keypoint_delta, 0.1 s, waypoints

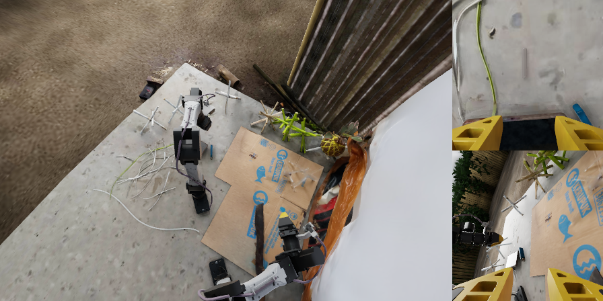R 241 933 115, -6 23 97, 44 88 -19, 25. L -124 1033 598, 11 99 9, 84 -4 -55, 40. Camera 1137, 0 92 40, 100 0 0

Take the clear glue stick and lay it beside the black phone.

R499500500500498502504506499 L501479500503500511496496516
